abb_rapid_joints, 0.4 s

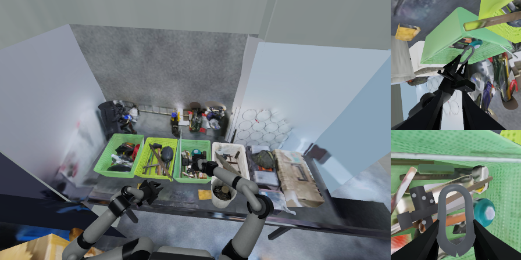R joints 47 164 83 -104 71 22 -24, 557 6 124, 48 42 -77, 83 6 55, 34. L joints 46 86 113 -149 -64 -61 11, 322 161 232, 64 -46 -61, 69 70 20, 21. Camera -46 -30 1044, 70 4 -71, 7 -100 2
T_ROB_R: MoveAbsJ [47.0,163.9,82.8,-104.4,70.6,22.4,-24.2], vmax, fine, tool0;
T_ROB_R: g_MoveTo 33.6;
T_ROB_L: MoveAbsJ [45.5,86.0,112.8,-148.9,-63.7,-61.3,11.2], vmax, fine, tool0;
T_ROB_L: g_MoveTo 20.9;

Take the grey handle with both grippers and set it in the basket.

T_ROB_R: MoveAbsJ [48.0,165.3,80.4,-104.4,70.6,20.4,-21.4], vmax, fine, tool0;
T_ROB_R: g_MoveTo 0.0;
T_ROB_L: MoveAbsJ [45.7,86.0,112.8,-149.1,-63.7,-61.5,11.3], vmax, fine, tool0;
T_ROB_L: g_MoveTo 23.0;
